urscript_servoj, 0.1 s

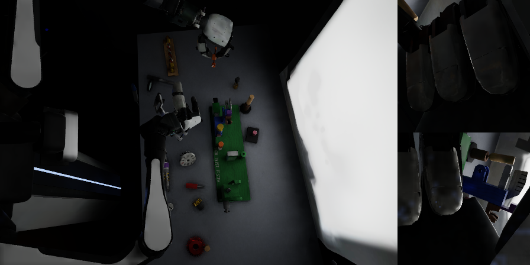R joints -20 -116 72 125 57 -58, 352 249 115, 40 91 8, -44 12 89, 88, tips 28 131 70, 32 14 79, 22 72 5, 35 72 -11, 50 70 -24. L joints 56 -42 79 18 -35 21, 472 374 144, -12 -59 -80, 96 -28 6, 10, tips 38 -89 69, 36 -52 70, 19 -71 12, 34 -70 -2, 41 -78 -26. Camera 358 -130 866, 3 29 -96, 99 -11 0
servoj([-0.3566, -2.0193, 1.2500, 2.1809, 0.9896, -1.0086]) # right
rq_move(18) # right
set_thumb([0.028, 0.131, 0.070]) # right
set_index([0.032, 0.014, 0.079]) # right
set_middle([0.022, 0.072, 0.005]) # right
set_ring([0.035, 0.072, -0.011]) # right
set_little([0.050, 0.070, -0.024]) # right
servoj([0.9762, -0.7393, 1.3838, 0.3186, -0.6190, 0.3582]) # left
rq_move(228) # left
set_thumb([0.038, -0.089, 0.069]) # left
set_index([0.036, -0.052, 0.070]) # left
set_middle([0.019, -0.071, 0.012]) # left
set_ring([0.034, -0.070, -0.002]) # left
set_little([0.041, -0.078, -0.026]) # left

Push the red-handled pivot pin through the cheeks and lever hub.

servoj([-0.3613, -2.1044, 1.2943, 2.1993, 1.0408, -1.0097]) # right
rq_move(4) # right
set_thumb([0.028, 0.130, 0.070]) # right
set_index([0.032, 0.015, 0.079]) # right
servoj([0.9918, -0.8559, 1.4745, 0.1131, -0.7193, 0.2923]) # left
rq_move(255) # left
